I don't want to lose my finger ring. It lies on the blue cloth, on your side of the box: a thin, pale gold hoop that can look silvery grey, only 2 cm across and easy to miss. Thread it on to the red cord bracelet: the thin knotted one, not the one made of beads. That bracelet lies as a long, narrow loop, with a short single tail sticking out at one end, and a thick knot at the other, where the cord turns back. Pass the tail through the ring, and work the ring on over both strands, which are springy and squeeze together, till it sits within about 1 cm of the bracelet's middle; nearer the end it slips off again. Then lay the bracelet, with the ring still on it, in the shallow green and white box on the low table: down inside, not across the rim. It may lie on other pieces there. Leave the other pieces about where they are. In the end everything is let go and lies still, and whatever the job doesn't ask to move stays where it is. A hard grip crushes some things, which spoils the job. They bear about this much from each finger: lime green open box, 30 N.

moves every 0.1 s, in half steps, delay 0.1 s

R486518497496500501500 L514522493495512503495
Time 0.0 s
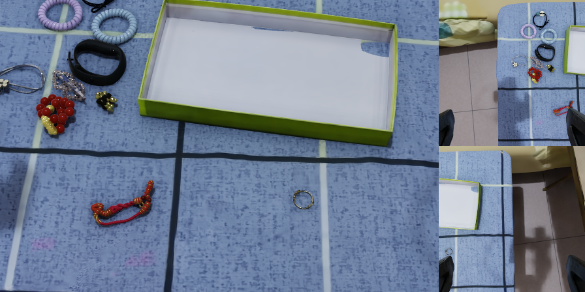C558 R575598350502588548600501492098 L437601354503589545600501491098

R472536495491500501500 L527542487492522506495
R458552492488502501489 L537556480491532508491
R454554490490504499489 L542550479493538512493
R466538489494506499494 L534534482497532509500
R469540490493508500492 L533534485497532509493
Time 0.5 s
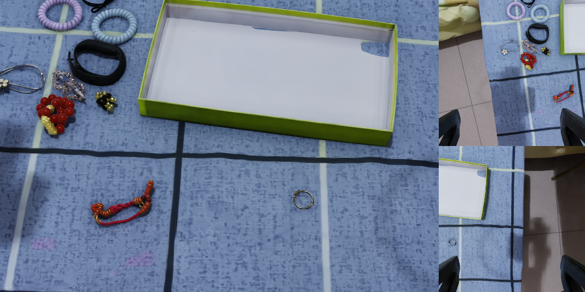C558 R567609349500592539600502496088 L442612350507593535597502477088

R463546491492510498493 L535542484497534509493
R466540492493508500500 L530536484497530509500
R466544492493510500493 L530538484497532509493
R464548493493510500493 L535542484497534509493
R468542492493508500500 L530536484497530509500
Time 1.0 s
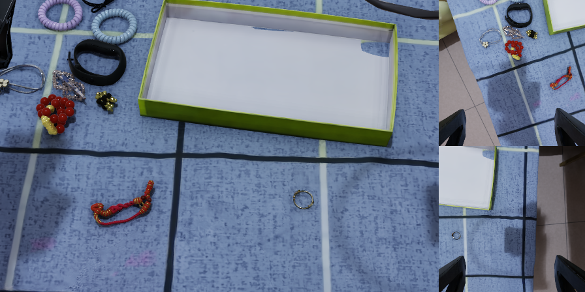C558 R558619348500595531600501496076 L448622347510596527591503458077

R468544492491508501492 L530538484497532509493
R462550494490508499492 L532542486497534509493
R465546495490508499500 L529538485497530509500
R463552496488508501493 L532540486497532509493
R462556497488510501493 L534544487497534509493
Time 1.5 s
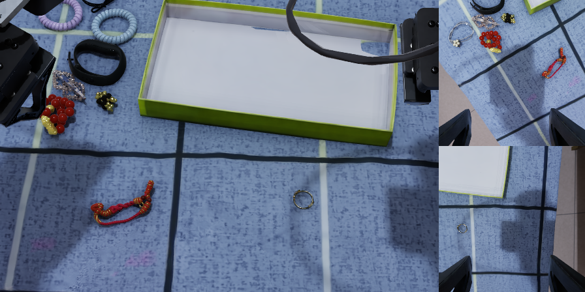C558 R550630345500597523600501496066 L454632343510598518580503441067

R466550496490508499500 L529540485496530508500
R463554496487508499493 L529544485494530509493
R459556496487508499493 L533550488494534509493
R465552495490506499500 L528546488493530507500
R464554493488508501492 L529548485491532508493
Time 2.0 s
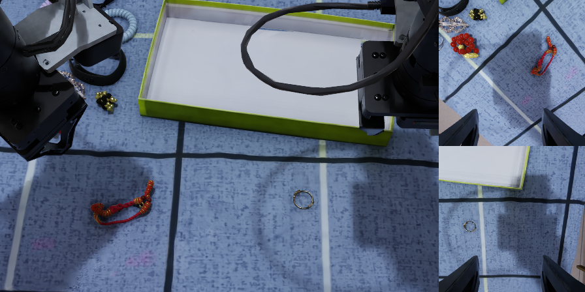C558 R541641344500599514600501495055 L460642340508599511567503426056

R458556495488508501492 L534552487491534508493
R461550495488506501500 L533546488491530508500
R463552491487506502493 L527546487491528508493
R464546493489506502493 L527540489494526506493
R464544493489506502500 L527540489494526506500
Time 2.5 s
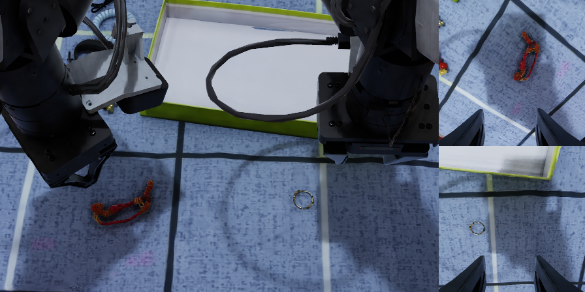C558 R534652343501600507600499494042 L466652337505600502552499414045

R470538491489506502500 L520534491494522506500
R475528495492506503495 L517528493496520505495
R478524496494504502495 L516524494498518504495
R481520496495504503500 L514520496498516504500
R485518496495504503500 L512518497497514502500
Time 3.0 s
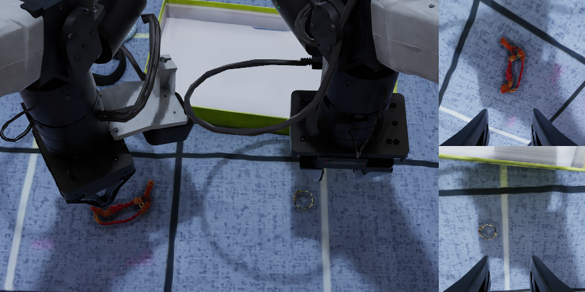C558 R529658342501600501600499493036 L469658335502600497541497409039

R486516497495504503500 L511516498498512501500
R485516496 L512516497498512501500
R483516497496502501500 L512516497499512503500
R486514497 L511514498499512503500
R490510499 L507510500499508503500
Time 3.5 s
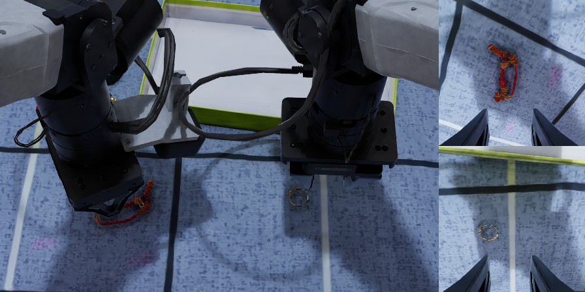C558 R527661342501600499600499493036 L471661334500600495536496407039

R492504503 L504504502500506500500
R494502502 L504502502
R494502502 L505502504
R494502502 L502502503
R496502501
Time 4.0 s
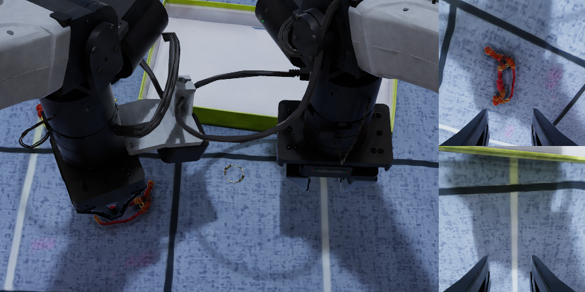C558 R527662342501600498600499492036 L471662334500600495534495406039

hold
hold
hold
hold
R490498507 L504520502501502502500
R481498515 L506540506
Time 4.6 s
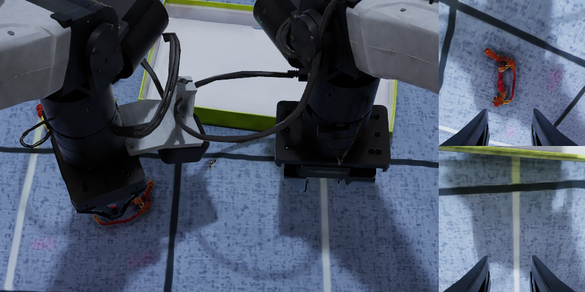C558 R526662342501600498600499492036 L472662335500600496532496406039

R466496525501498502500 L504550502499504503500
R457488536505498504500 L501544497
R464486532505498504500 L501526497
R468486528 L500516500
R472486526 L501510502
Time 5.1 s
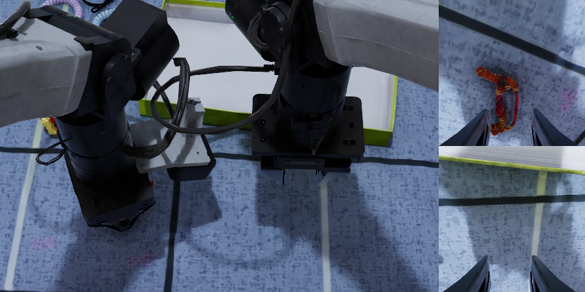C558 R520663345500600497600500493036 L473671335499600496531496405039

R473486525504500502500 L500510500
R477488523 L500508500
R483488518 L500506500
R484488516 L500506500
R484488516503498501500 L500506500
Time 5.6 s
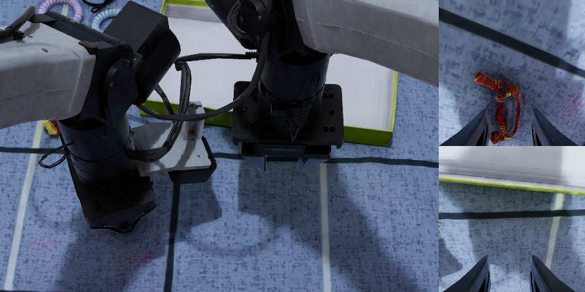C558 R516663348499600499600501494036 L473672335499600496530496405039

R482488517 L501508502
R482488517 L501506502
R487488513 L500504500
R492488510
R496490508
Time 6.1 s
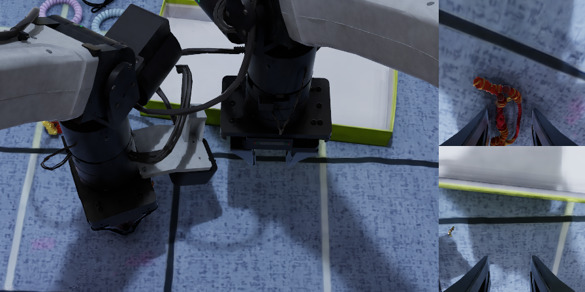C558 R513663350499600499600501495036 L473674336499600496530496405039

R496490508
R497492507
R499496503
R501498502
hold
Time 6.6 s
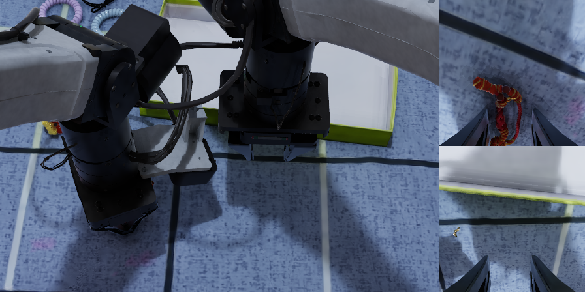C558 R513662351499600500600501495036 L473674336499600496530496405039

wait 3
L499504498
L498508497
L497508495500500500495
L497506495500500500495
L497506495500500500491
L497506495500500500491
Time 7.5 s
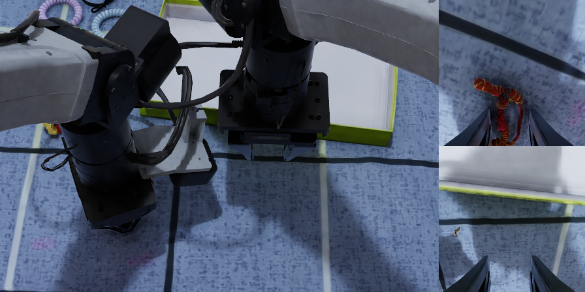C558 R513661351499600500600501495036 L473674336499600497530497405033

L496506493498500501491
L496506493498500501491
L494506494498498501491
L494506494498498501491
L494506494497498502492
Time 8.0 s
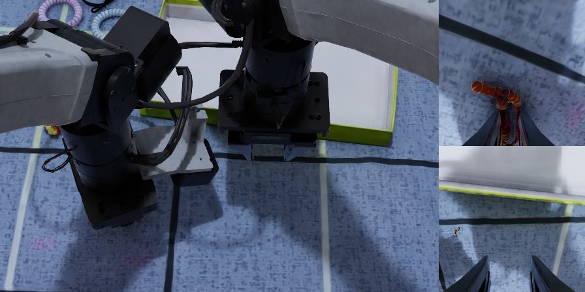C558 R513661351499600500600501495036 L474674336500600497530497405016

L494506494497498502493
L494506494497498502495
L494506494497498502495
L494506494497498502495
L494506494497498502506
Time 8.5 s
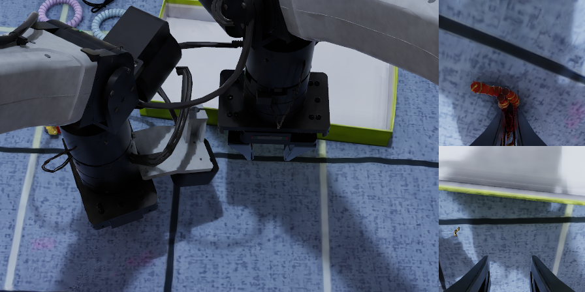C558 R513661351499600500600501495036 L474674336501600497530497405011

L484486494
L473468492
L472458495502510496500
L479448512513518487500
R493502500500486500500 L485452513517530482500
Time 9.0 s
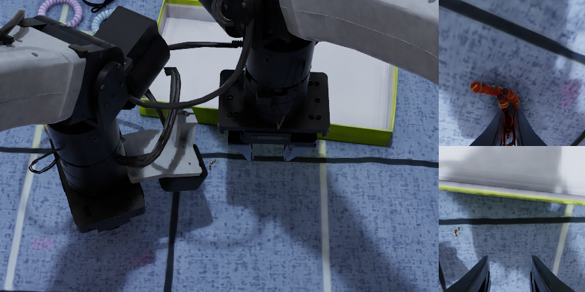C558 R513661351499600500600501495036 L470671334499600495529496404011

R488502501500474500500 L486462504514538478500
R481504501500460500500 L492468498512544475500
R477506498500452500500 L493468497511548473500
R476506500500446500500 L499468498513550472500
R476506500500444500500 L499468498513550472500
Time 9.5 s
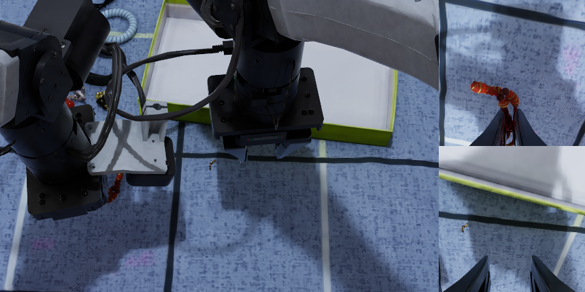C558 R510662351499600499599501512036 L465666337510599503508503400011

R476506500500444500500 L499468496514550471500
R476506500500444500500 L501468494514550471500
R476506500501442502504 L504468495514548471500
R476504500501442502500 L505468497514546471500
R476504500500442500500 L509472499513534477500
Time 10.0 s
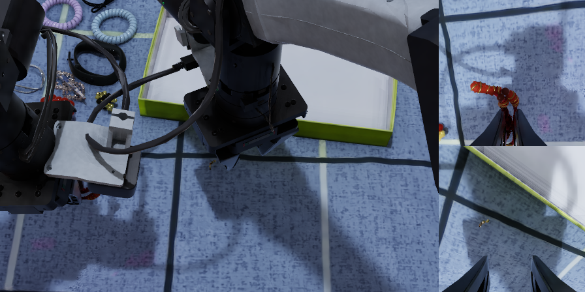C558 R506663350500600499590501544038 L462664337524597505483509402011

R474506501500442500500 L514474503512524482500
R477510498500446500500 L515478504508514487500
R482512498500450500500 L511478505507506488500
R486518497500464500500 L508480504505502489500
R488522501501478502500 L508480504503500491500
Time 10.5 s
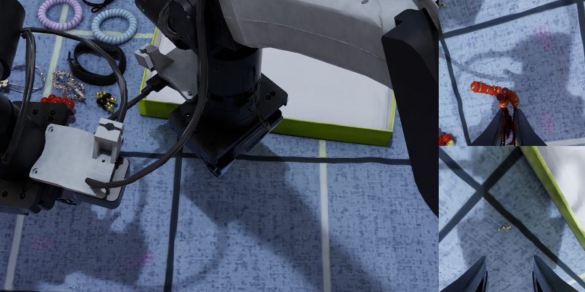C558 R503665349501600498572501570039 L463663337530595504472513405011

R491524501501488502500 L508482504504500492500
R496526498498492501500 L506484508504500495500
R500528493 L503488508
R501530490 L501490509
R504528488 L500492507
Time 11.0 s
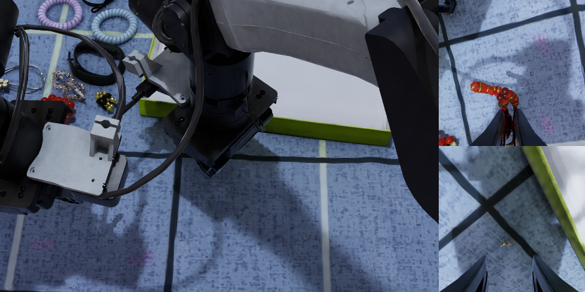C558 R501668351499600500567501574039 L464661337533594505472515405011

R505528487 L499496506
R507532486495498496500
R507528486
R510524483495498496500
R508520483
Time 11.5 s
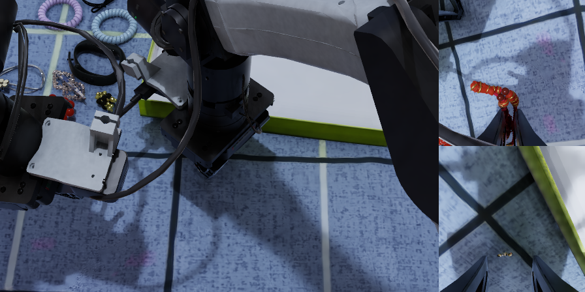C558 R500670352499600500567500575039 L464661338534594505472515405011

R508518483
R508518483
R508518483
R505514487
R503506493
R501504497
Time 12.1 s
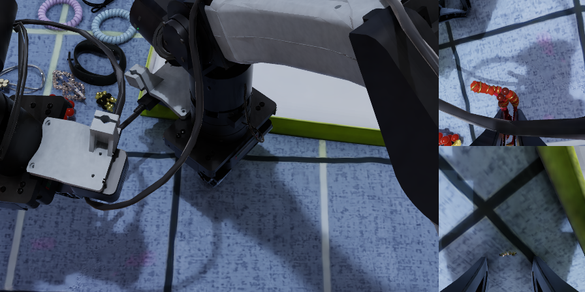C558 R501672350500600499566501575039 L464661338534594505472515405011

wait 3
R502504499
R503506498
R503506498500500500495
R503506498500500500495
R503506498500502500491
R505506497499500498491
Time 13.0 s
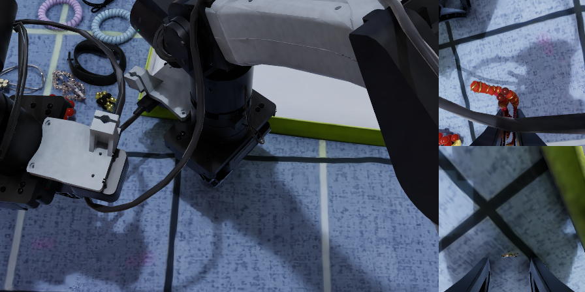C558 R501672350499600499566501575034 L464661338534594505472515405011

R507506496499502498491
R507506496499502498491
R507506496499502498491
R507506496498500497491
R507506496498500497491
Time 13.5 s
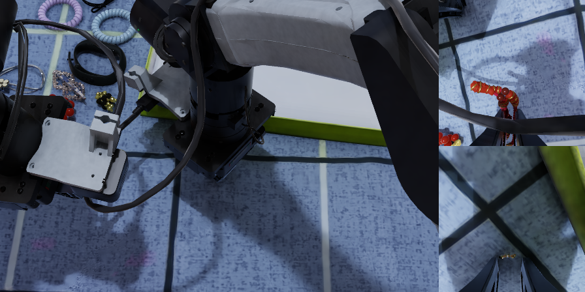C558 R500672350499600500566501575022 L464661338533594505472515405011

R507506496498502497495
R507506496498502497495
R507482496498502497495 L508498502502502499500
R507456496498500497506 L514496503502504496500
R509436499495504503500 L524496503504504495500
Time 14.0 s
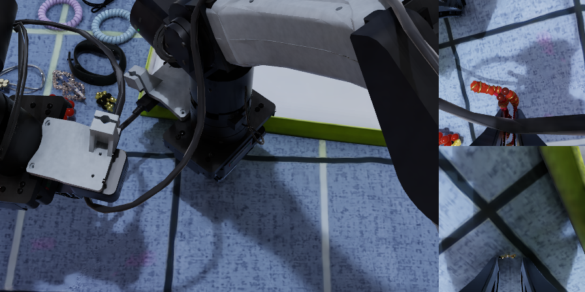C558 R501672349500600498566502575022 L464661338533594506472515405011

R499414513498510516500 L532494505504506492500
R492406524496518529500 L545490506505508489500
R493404526491524540500 L552488506504508488500
R496410522487528545500 L558486507504510485500
R496414515484528547500 L560488508504510485500
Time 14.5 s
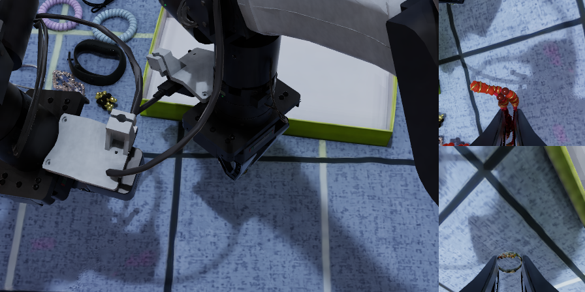C558 R506664347495599486572513569022 L469660340536593508469520407011

R493412512482528548500 L561488505503510483500
R492410513483528550500 L561488505503510483500
R490408514485528549500 L561488505503508483500
R492408513485528549500 L563488504503510483500
R493406514485528549500 L562488502502510484500
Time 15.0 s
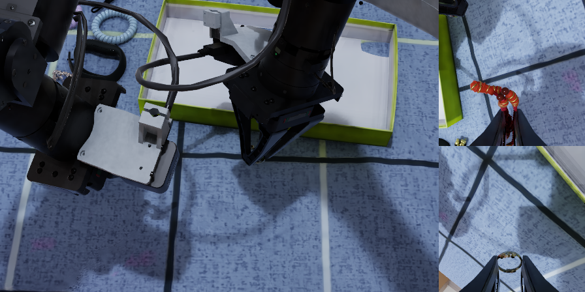C558 R510656347471591471578540548022 L479658343543590510464527411011

R496406515485528549500 L562486502502510484500
R497406517487528549500 L560486503502510484500
R495408518489526548500 L557488503502510484500
R491420518497518538500 L544492497501506487500
R488426518498518537500 L540492495499506488500
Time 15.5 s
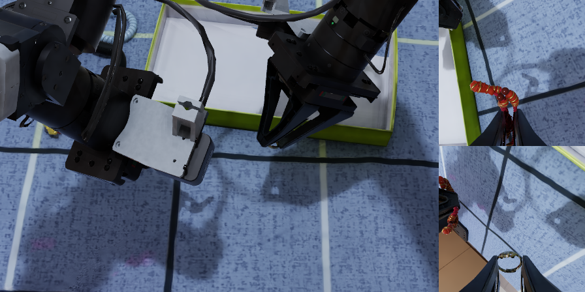C558 R514647347447576463574563522022 L488656345549586512461534414011

R490430517496520537500 L537492494498506489500
R493436514496520534500 L533494495498508489500
R489450512501514526500 L528494495499506491500
R482462505503510519500 L525494495499506491500
R480470499503508515500 L525494495500506493500
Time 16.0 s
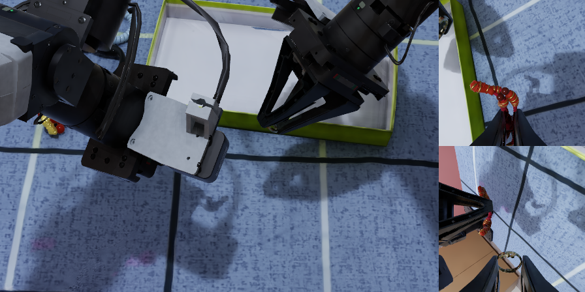C558 R513642348433565464566574511022 L492656346552585512461536415011

R479472495502508513500 L525494495500506493500
R479470495502508513500 L525494495500506493500
R483468497503506512500 L523496494498504494500
R487466499504506509500 L518496495498504494500
R489466502506504508500 L517496496498504494500
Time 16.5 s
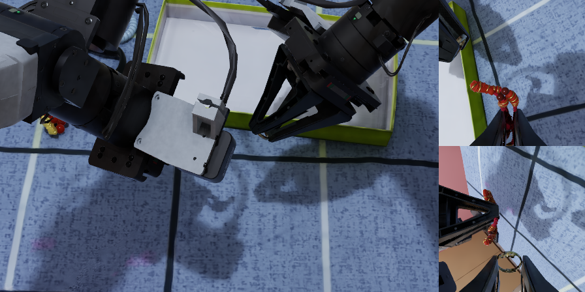C558 R511643346430561464563577507022 L494655346553584512460537416011

R491466504507504507500 L517496496498504494500
R491466504507504507500 L517496496498504494500
R492466503507504507500 L513498494497504495500
R494472502504502507500 L509498496
R495482503 L505498497
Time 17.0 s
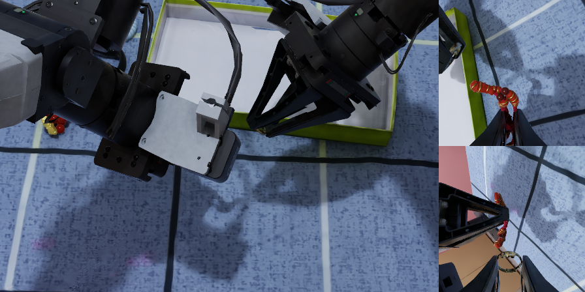C558 R511640346428561466562578508022 L496655345555583510460537416011

R496492505
R499496506
R499496506
R499496506
R499498506
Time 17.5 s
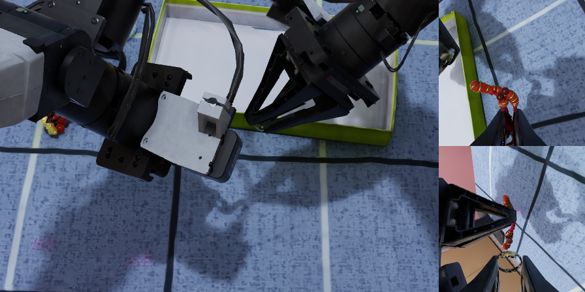C558 R510639347427560467561579508022 L496655345556583510460537416011

hold
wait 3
R494506494
R487508492
R483510490
R491508489
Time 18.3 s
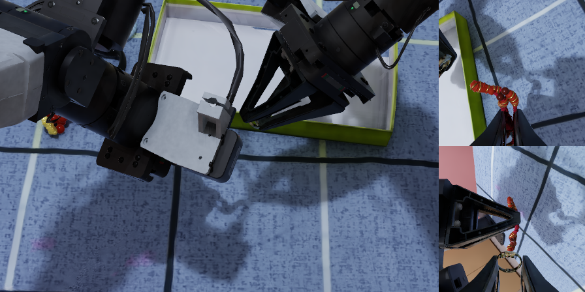C558 R509638347427560467560579510022 L496655345556583510460537416011

R493510486
R494514484
R492516481
R491514480
R495508482
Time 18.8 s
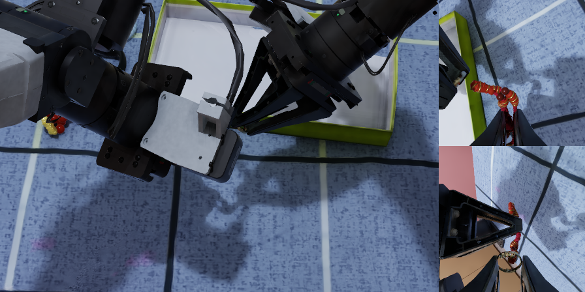C558 R506640346427560467561579510022 L496655345556583510460537416011

R499502484
R504500488
R504502488
R504502488
R504502488
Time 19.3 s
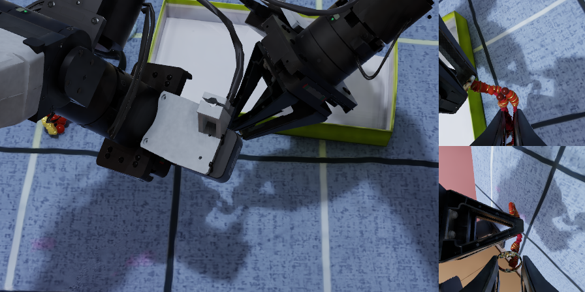C558 R505641345427560466561579509022 L496655345556583510460537416011

R502502492
hold
hold
hold
hold
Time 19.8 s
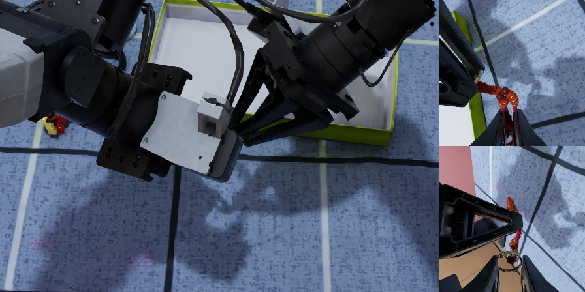C558 R506641344427560467561579508022 L496655345556583510460537416011

hold
R497504499 L500500500497496499500
R492510498 L500500500496494498500
R489512495 L500500500493492497500
R490512492 L500500500492490498500
R492510496 L500500500485480496500
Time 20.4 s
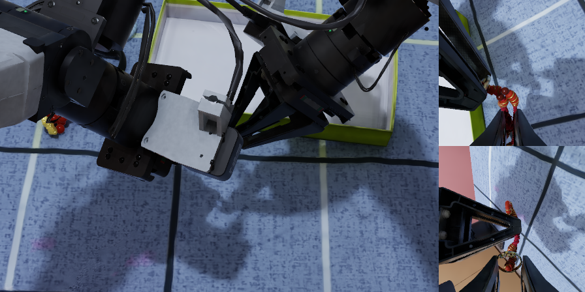C558 R505643344427560467561579509022 L496655345556583509462536415011

R493508497 L500500500478472496500
R493508500 L500500500472466495500
R493508500 L500500500469462494500
R492510503 L500500500469460494500
R492512503 L500500500467458493500
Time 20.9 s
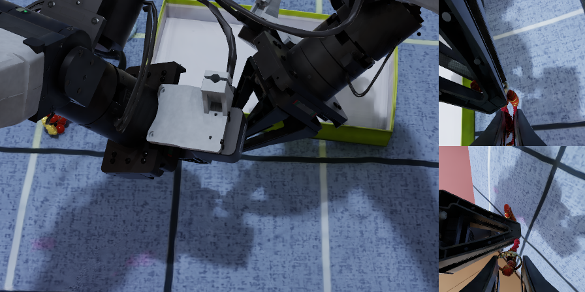C558 R503644344427560468561579509022 L496655344556583508478525406011

R491516504 L500500500467456493500
R491518504 L500500500467456493500
R491520504 L500500500467460493500
R491524504 L502500499469462494500
R494522502494498499500 L502500499479474495500
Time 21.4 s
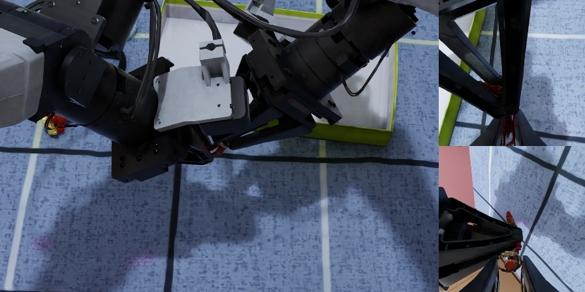C558 R502644345427560469561579510022 L496655343556582507503506400011

R494522499493498497500 L502500499486484497500
R494520499493498497500 L502500499493492497500
R496520498492498498500 L502498499496496498500
R496520498492498498500
R496520498493498497500
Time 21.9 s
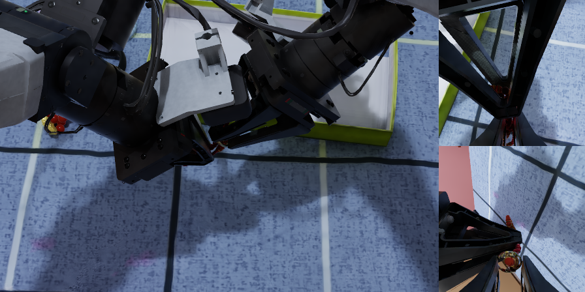C558 R502645345426560469560579510022 L496655343556582507512500401011

R496516498
R498506501
hold
hold
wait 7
R499500503500500500514
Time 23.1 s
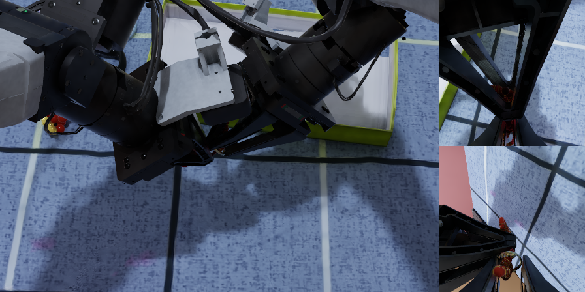C558 R501647345427560466561579509022 L496655342556582506513499401011

R499498503501500502514
R498496501499500503509
R496492501
R494490502
R494492502502500506500
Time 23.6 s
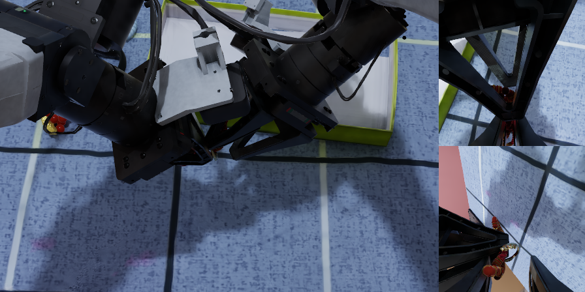C558 R502648345429562466563577509035 L496655343556582507513499401011

R510478508502500506500
R526466514
R542456523504500507500
R555460528507502503500 L495504503
R573474519507512500500 L492510527501494512500
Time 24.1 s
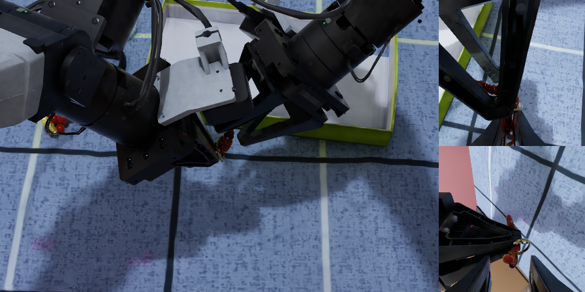C558 R505642347427559466561579506035 L498654342559580505511498401011

R584486506507522500500 L489514548500492517500
R573490494506520498500 L487518549498492518500
R567488481505520497500 L480530559495490525500
R560490479504518495500 L479534572494488531500
R556494479502518496500 L477532581497486531500
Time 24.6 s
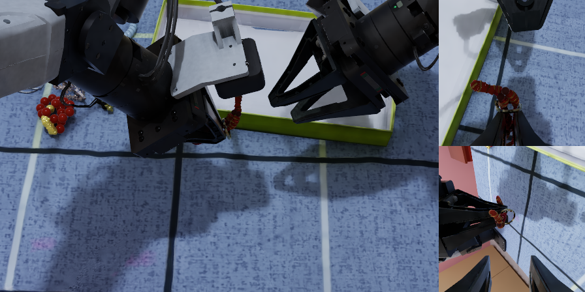C558 R518638350422559477560580500035 L499654349555583504512497401011

R538498482501510497500 L473536586496484534500
R523502480 L468536589496484534500
R513504479 L469536586495484532500
R513506479 L466540586496484534500
R514506481 L468544584496484537500
